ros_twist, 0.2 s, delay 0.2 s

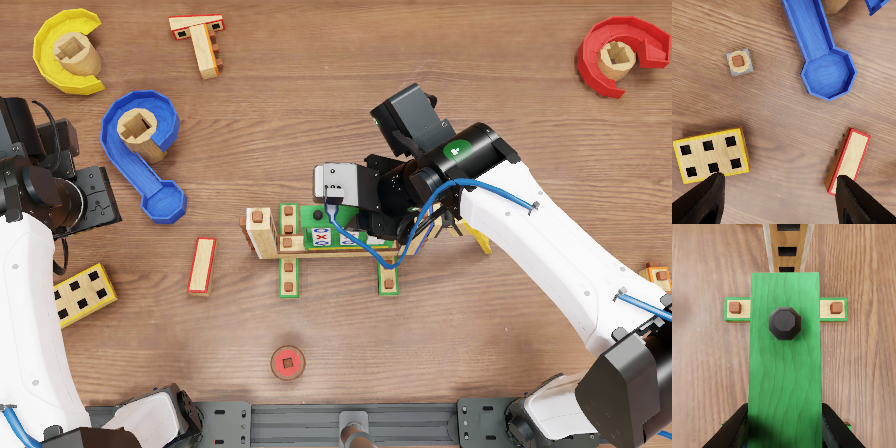R 271 5 184, 0 50 -87, 100 1 1, 30. L 273 345 220, 30 8 -95, 30 -95 1, 53. Camera 26 42 910, 31 -2 -95, -1 -100 2

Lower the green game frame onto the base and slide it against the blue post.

right_twist: {linear: {x: -0.003, y: 0.001, z: -0.008}, angular: {x: -0.01, y: 0.00, z: 0.00}}
right_gripper: {position: 0.000}
left_twist: {linear: {x: 0.000, y: 0.000, z: 0.000}, angular: {x: 0.00, y: 0.00, z: 0.00}}
left_gripper: {position: 0.054}
